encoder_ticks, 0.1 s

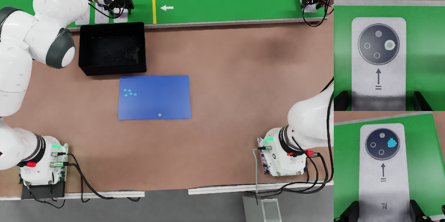R joints -16 35 -6 -104 24 156 -34, 685 -780 94, 34 -3 -94, -9 -100 0, 74. L joints -41 55 21 -73 -18 133 -19, 716 203 51, 15 0 -99, 2 -100 0, 90. Camera -158 -8 1029, 31 -1 -95, -4 -100 0
1870,2444,1979,866,2315,3824,1660,74,1578,2671,2289,1215,1843,3560,1831,90

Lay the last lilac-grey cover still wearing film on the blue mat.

1865,2357,2013,741,2324,3859,1602,60,1571,2635,2298,1203,1851,3530,1829,90
